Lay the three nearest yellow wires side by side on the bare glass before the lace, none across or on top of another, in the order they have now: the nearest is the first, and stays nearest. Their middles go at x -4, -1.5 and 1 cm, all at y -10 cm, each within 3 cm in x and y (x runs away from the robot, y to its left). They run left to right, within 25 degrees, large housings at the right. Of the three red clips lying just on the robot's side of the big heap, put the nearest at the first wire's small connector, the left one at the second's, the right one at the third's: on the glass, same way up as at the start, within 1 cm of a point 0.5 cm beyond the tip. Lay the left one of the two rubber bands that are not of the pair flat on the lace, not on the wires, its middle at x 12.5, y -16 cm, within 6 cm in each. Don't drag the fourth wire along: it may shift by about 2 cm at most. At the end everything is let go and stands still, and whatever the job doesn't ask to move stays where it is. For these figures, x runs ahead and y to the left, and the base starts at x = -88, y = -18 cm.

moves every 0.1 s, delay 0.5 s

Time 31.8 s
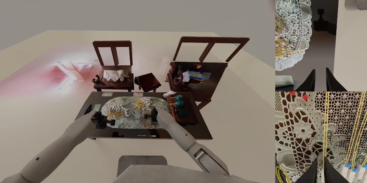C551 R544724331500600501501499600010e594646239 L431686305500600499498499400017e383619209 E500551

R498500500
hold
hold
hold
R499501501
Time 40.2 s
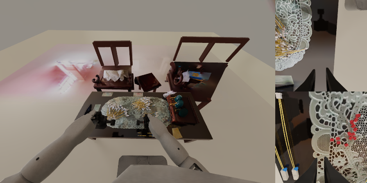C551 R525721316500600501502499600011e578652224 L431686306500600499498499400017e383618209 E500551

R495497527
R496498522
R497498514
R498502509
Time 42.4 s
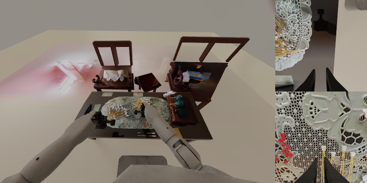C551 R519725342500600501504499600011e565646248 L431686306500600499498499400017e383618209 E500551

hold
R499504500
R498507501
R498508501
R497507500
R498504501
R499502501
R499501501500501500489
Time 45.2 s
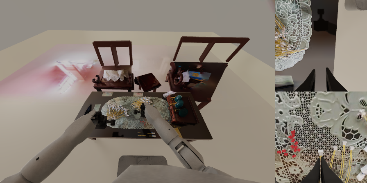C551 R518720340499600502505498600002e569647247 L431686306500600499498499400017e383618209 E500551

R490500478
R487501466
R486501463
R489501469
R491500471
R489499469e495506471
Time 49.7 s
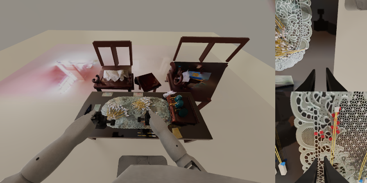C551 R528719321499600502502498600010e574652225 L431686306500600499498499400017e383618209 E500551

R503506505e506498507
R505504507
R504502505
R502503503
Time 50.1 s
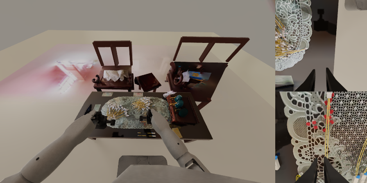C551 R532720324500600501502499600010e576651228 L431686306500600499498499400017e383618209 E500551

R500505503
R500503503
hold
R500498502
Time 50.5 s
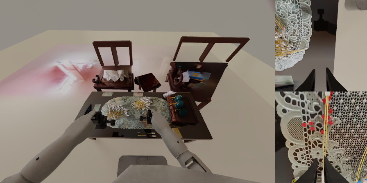C551 R533723326500600501501499600010e577651229 L431686306500600499498499400017e383618209 E500551

R500498502
R500498502
R500499502
hold
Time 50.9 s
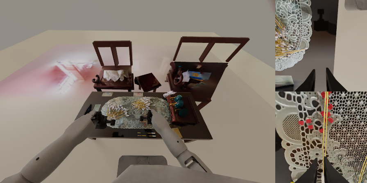C551 R534725326501600501502499600010e577651230 L431686306500600499498499400017e383618209 E500551

hold
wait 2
R499504500
R498507502
R497508502
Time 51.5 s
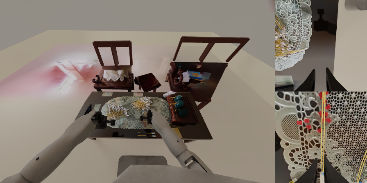C551 R534725326500600501502499600010e577651230 L431686306500600499498499400017e383618209 E500551

R497507501
R498504501
R499503500
R500502500500499500489
R500501500500499500489
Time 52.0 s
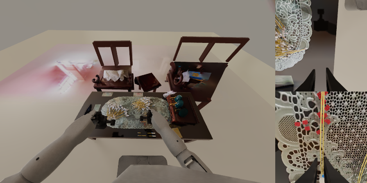C551 R534726327500600501502499600010e576651230 L431686306500600499498499400017e383618209 E500551

hold
hold
hold
R503495498
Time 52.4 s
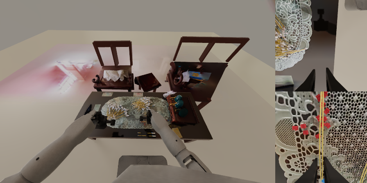C551 R533728327500600501502499600010e575651231 L431686306500600499498499400017e383618209 E500551

R505490495
R502484490
R501481486
R501490488
R501498493
R501501496
R501502497
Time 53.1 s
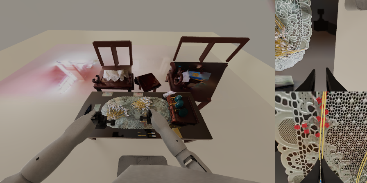C551 R533725327499600502501498600002e576651230 L431686306500600499498499400017e383618209 E500551

R501502497
R501502497
R501501497
R500501498
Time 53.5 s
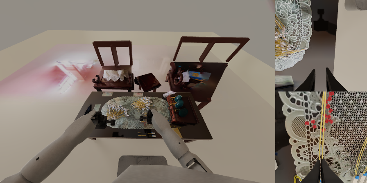C551 R533720325499600502501498600002e578651228 L431686306500600499498499400017e383618209 E500551

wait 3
R495499487
R490498474
R486502463
R487505465
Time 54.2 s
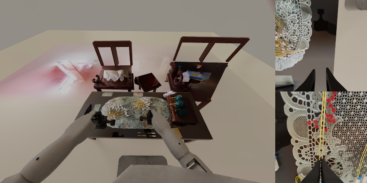C551 R533721324499600502501498600002e578651227 L431686306500600499498499400017e383618209 E500551

R491504473
R494502481
R497500491
R499505495
R499509497
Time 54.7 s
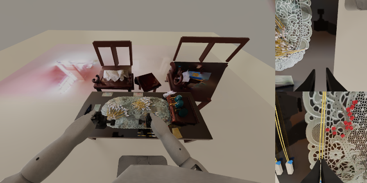C551 R529721314500600501501499600002e579652221 L431686306500600499498499400017e383618209 E500551

R499510496
R499510495
R499508496
R498507497
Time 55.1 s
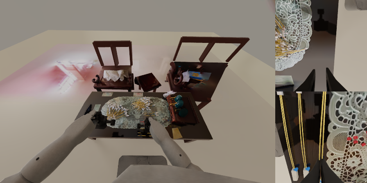C551 R526722307500600501501499600002e579653215 L431686306500600499498499400017e383618209 E500551

R497504499
R497505499
R498505499
R498504499
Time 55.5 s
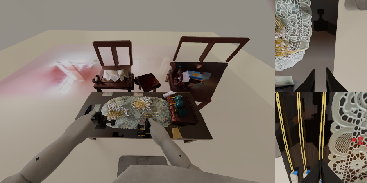C551 R527725306501600502501498600002e579653214 L431686306500600499498499400017e383618209 E500551

R498502500
hold
hold
hold
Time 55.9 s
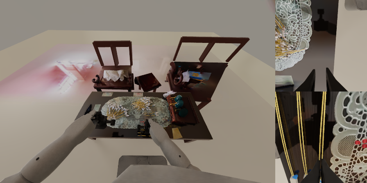C551 R527727306501600502501498600002e578653214 L431686306500600499498499400017e383618209 E500551

hold
hold
hold
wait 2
R500500500500500500517
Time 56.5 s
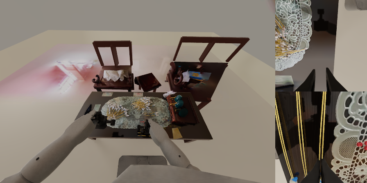C551 R527728306500600501501499600002e578653214 L431686306500600499498499400017e383618209 E500551

R500500499500500500517
R500500500500500500512
hold
hold
hold
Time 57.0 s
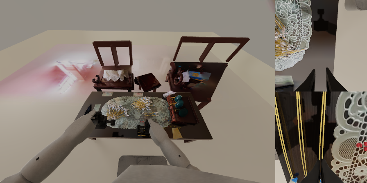C551 R527728306500600501501499600003e578653214 L431686306500600499498499400017e383618209 E500551

hold
R501496500500500500519
R502493501500500500519
R503481502500501500510
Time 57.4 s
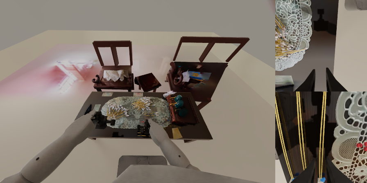C551 R527728306500600501501499600017e578653214 L431686306500600499498499400017e383618209 E500551

R503470502
R521468506
R538472509
R547485510
R545496508
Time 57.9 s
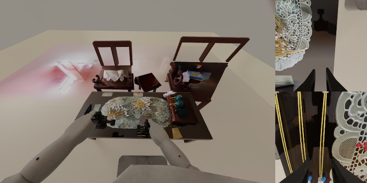C551 R526726305499600501501499600034e579653214 L431686306500600499498499400017e383618209 E500551

R538500504e531494502
R524501500e525495502
R526500503
R534498507
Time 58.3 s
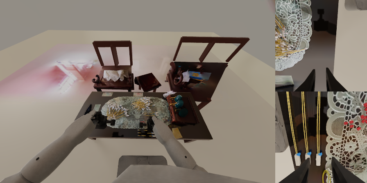C551 R531715307498600501502499600035e584652214 L431686306500600499498499400017e383618209 E500551

R539498508
R529499505e523493503
R528500503500500499493e525492503
R532499505500499499493
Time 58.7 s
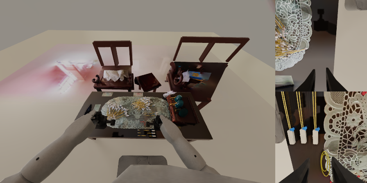C551 R547715309499600500502500600035e595650214 L431686306500600499498499400017e383618209 E500551

R540498508
R529498506
R528499505
R531501504
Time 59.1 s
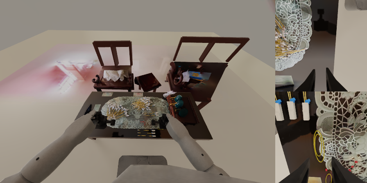C551 R560714312499600500502500600033e603648214 L431686306500600499498499400017e383618209 E500551

R536501505e525489503
R529500503e522490504
R532504505
R529508507
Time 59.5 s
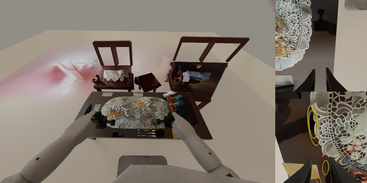C551 R571712315500600502502498600028e609645215 L431686306500600499498499400017e383618209 E500551

R524509506
R518507503
R511509503
R505510503
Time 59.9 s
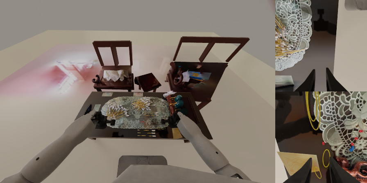C551 R583714315500600501502499600028e617642215 L431686306500600499498499400017e383618209 E500551

R502510502
R501508502
R499507503
R499506502
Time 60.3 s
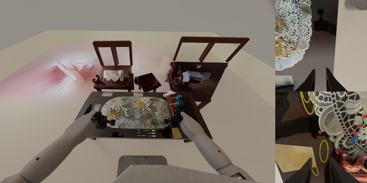C551 R590718317499600501502499600028e618641216 L431686306500600499498499400017e383618209 E500551

R500503502
R500504502
R500506502
R499504502
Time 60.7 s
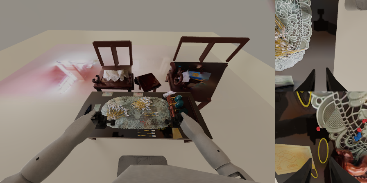C551 R593721317500600501502499600028e618641216 L431686306500600499498499400017e383618209 E500551

R499500502
R500498503
R500498503
R500498503
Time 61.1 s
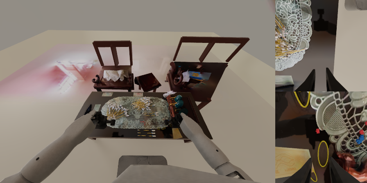C551 R593724317500600501502499600028e617642216 L431686306500600499498499400017e383618209 E500551

R500498503
R500498502
hold
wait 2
R501503501
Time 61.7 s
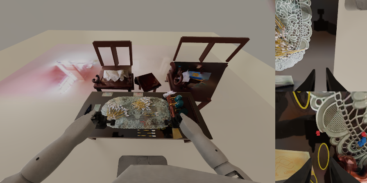C551 R592725317500600501502499600028e617642216 L431686306500600499498499400017e383618209 E500551

R501506502
R501506502
R499506500
R499507500
R499506500
R499504500
hold
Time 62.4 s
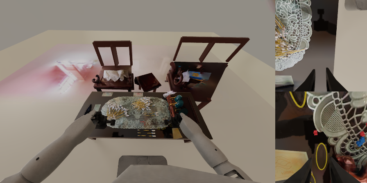C551 R593725318500600501502499600028e616642217 L431686306500600499498499400017e383618209 E500551

hold
hold
hold
R500501501
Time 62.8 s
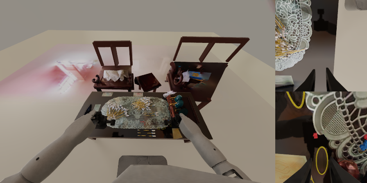C551 R593728318500600501502499600028e616642217 L431686306500600499498499400017e383618209 E500551

R500502501
R500501500500500500484
R500501500500500500484
R500501501500500500492
R500501500500500500495
R500501500500500500495
R500501500500500500495
R497497496500500500505
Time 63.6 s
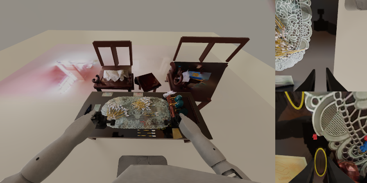C551 R593728318500600501502499600018e615643218 L431686306500600499498499400017e383618209 E500551

R494494492
R493490489
R493488487
R489484489
R486480491
R490486495
R496495497
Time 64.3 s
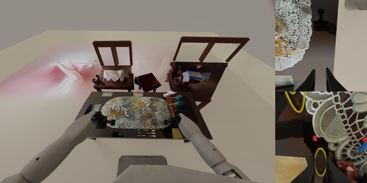C551 R591727318499600502502498600017e615643217 L431686306500600499498499400017e383618209 E500551

R502500496
R503501496
R502500497
R501500498
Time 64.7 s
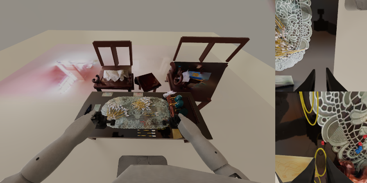C551 R585720315499600502501498600017e616642214 L431686306500600499498499400017e383618209 E500551

hold
hold
hold
R490500504500498500500
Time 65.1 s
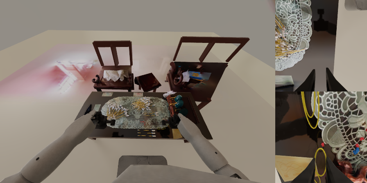C551 R584720315499600502501498600017e616642214 L431686306500600499498499400017e383618209 E500551

R480499508500495500500
R476499509500488501500
R478496513501483501500
R483496513501482501500
R485495513501482500500
R486497511501481500500
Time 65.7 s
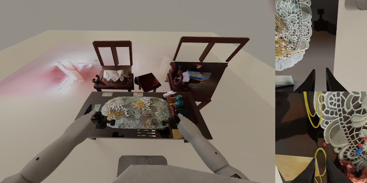C551 R584720314500600500500500600017e616642215 L431686306500600499498499400017e383618209 E500551

R486497511501481500500
R486496512501482500500
R486496512501482500500
R486496513501481500500
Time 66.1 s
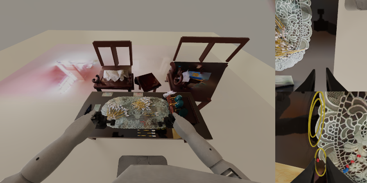C551 R574720316498600500477500597017e615643220 L431686306500600499498499400017e383618209 E500551

R486496513501481500500
R485496513501482501500
R484496513501482501500
R484497512501481500500
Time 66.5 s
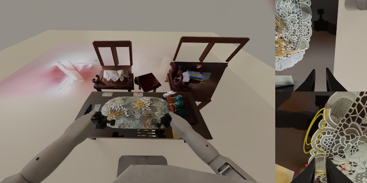C551 R568720318499600499452500587017e615642225 L431686306500600499498499400017e383618209 E500551

R484496512502481500500
R484496512501482501500
R484496512501482501500
R484496513501481500500
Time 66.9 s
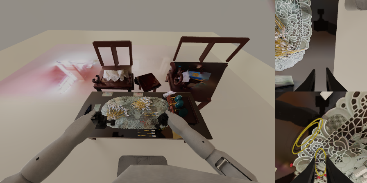C551 R563720321499600498432500573017e615641230 L431686306500600499498499400017e383618209 E500551

R481496512501481501500
R480496512501481501500
R482495512501482501500
R482496512501482501500e500490526
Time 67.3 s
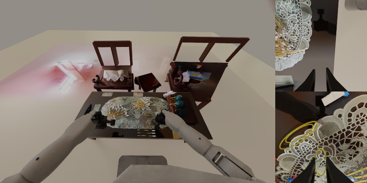C551 R558720324499600498413500550017e614640237 L431686306500600499498499400017e383618209 E500551

R482496512501481501500e502487529
R483498515501483500500
R486500517501488499500
R488501512501493500500e497490523
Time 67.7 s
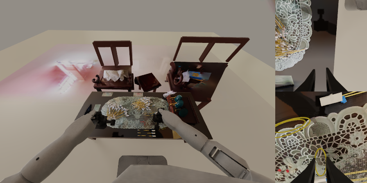C551 R551720326500600498403500524017e613638243 L431686306500600499498499400017e383618209 E500551

R488505504500496501500e502489520
R495506504
R499503509
R500505505
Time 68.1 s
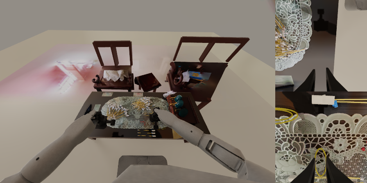C551 R544721329500600498400500500017e612635251 L431686305500600499498499400017e383618209 E500551

R497506502e503492512
R497505502e504490514
R498499505
R499498508
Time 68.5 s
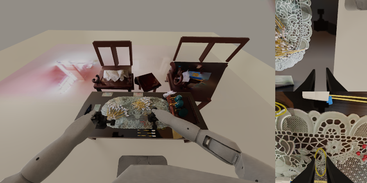C551 R541724330500600498400500494017e611633257 L431686305500600499498499400017e383618209 E500551

R498502504
R499502502e502495507
R499501502e503495507
R498499503
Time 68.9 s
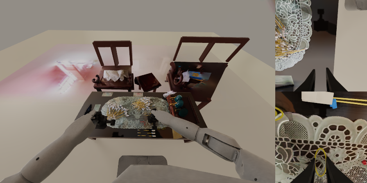C551 R541728329501600498400501493017e611631260 L431686305500600499498499400017e383618209 E500551

R498499502
R498499501
R498499501
hold
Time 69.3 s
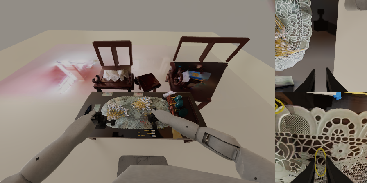C551 R541728330501600499400501494017e611630261 L431686305500600499498499400017e383618209 E500551

R499500500500500501514
R500500500500500501511
R500500500500500500507
hold
hold
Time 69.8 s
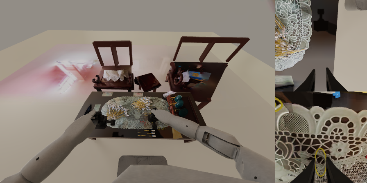C551 R541728331500600499400500494017e612630262 L431686305500600499498499400017e383618209 E500551

hold
R501496501
R501493502
R499484499500500500487
